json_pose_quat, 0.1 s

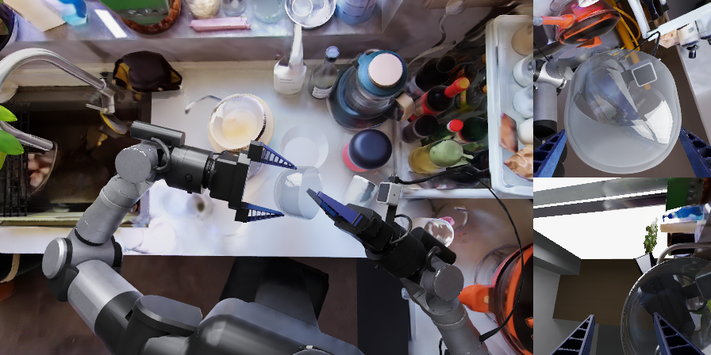R 315 48 577, 32 91 26, 2 27 -96, 52. L 301 104 543, 15 -98 -12, 91 9 40, 101. Camera 285 108 1149, 4 7 -100, 35 -94 -5
{"right": {"position": [0.315, 0.048, 0.577], "rotation": [0.787, -0.596, 0.122, -0.106], "gripper": 0.052}, "left": {"position": [0.301, 0.104, 0.543], "rotation": [0.582, 0.592, 0.455, -0.322], "gripper": 0.101}}

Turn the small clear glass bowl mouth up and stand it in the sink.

{"right": {"position": [0.313, 0.051, 0.579], "rotation": [0.787, -0.596, 0.121, -0.106], "gripper": 0.050}, "left": {"position": [0.300, 0.103, 0.542], "gripper": 0.059}}
